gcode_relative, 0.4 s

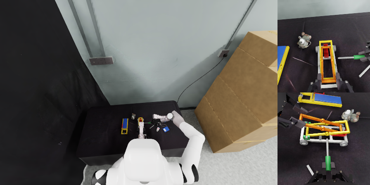R 505 -136 48, 14 77 -62, 99 -5 15, 11. L 437 -17 79, 84 -4 -55, -5 -100 0, 33. Camera -58 14 1181, 67 -3 -74, -7 -100 -3

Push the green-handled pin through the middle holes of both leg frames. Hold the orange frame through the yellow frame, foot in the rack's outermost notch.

T1 G91 G1 X0.0 Y0.0 Z0.0 A0.0 B0.0 C0.0 S0.0
T2 G91 G1 X7.4 Y-0.5 Z-8.2 A0.0 B0.0 C0.0 S20.1
